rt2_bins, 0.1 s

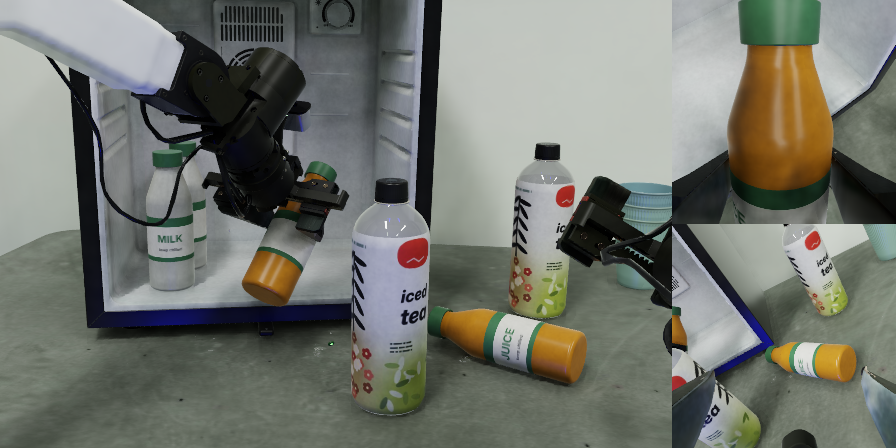R 231 -248 177, 94 27 -22, 12 -85 -51, 88. L 435 64 139, 68 -17 -71, -31 -95 -7, 56. Camera -339 -108 346, 96 15 -25, 16 -99 0

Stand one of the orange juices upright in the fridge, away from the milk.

0 128 128 128 128 128 128 0 138 127 130 125 120 129 134
